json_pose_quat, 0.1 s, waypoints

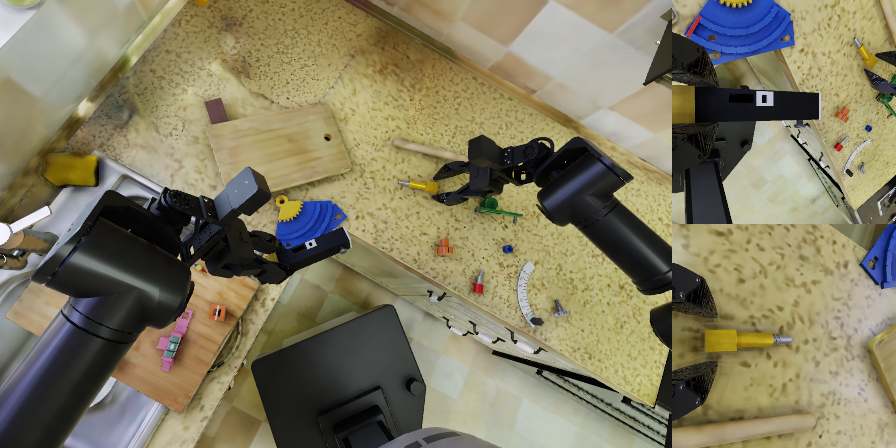R 470 -356 18, 21 39 -90, 87 -49 -1, 44. L 412 59 165, -34 -58 -74, -91 0 42, 32. Camera 363 79 799, 13 -20 -97, -36 -92 14
{"right": {"position": [0.470, -0.356, 0.018], "rotation": [0.119, -0.842, -0.489, -0.193], "gripper": 0.044}, "left": {"position": [0.412, 0.059, 0.165], "rotation": [0.353, 0.704, -0.612, 0.065], "gripper": 0.032}}

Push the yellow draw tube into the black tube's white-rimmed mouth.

{"right": {"position": [0.471, -0.355, 0.016], "rotation": [0.113, -0.841, -0.492, -0.195]}, "left": {"position": [0.411, 0.060, 0.164], "rotation": [0.358, 0.704, -0.610, 0.060], "gripper": 0.000}}
